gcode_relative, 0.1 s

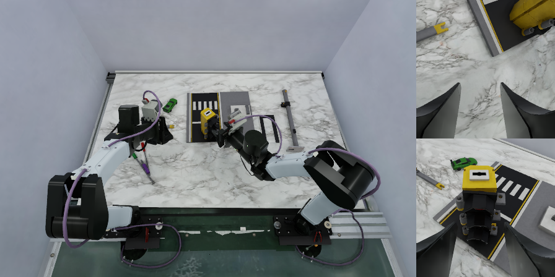R 342 -12 131, 82 57 -8, 58 -82 6, 55. L 327 201 100, 60 -51 -61, -38 -86 34, 46. Camera -108 40 840, 49 -1 -87, -1 -100 0

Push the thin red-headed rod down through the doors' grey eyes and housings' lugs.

T1 G91 G1 X-9.7 Y-6.8 Z-12.7 A-0.4 B1.3 C0.1 S86.0
T2 G91 G1 X0.2 Y12.5 Z0.7 A2.3 B5.3 C3.8 S45.3
